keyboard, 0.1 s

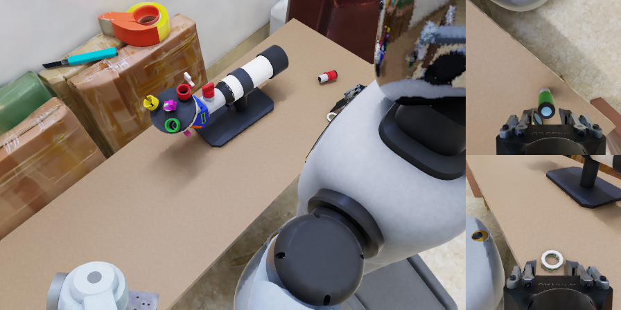R 326 945 705, -74 64 -21, -27 0 96, 49. L -253 854 105, -18 98 2, -6 0 -100, 43. Camera 1415, 0 86 51, 100 0 0

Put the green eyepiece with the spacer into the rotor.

L> a1 f2
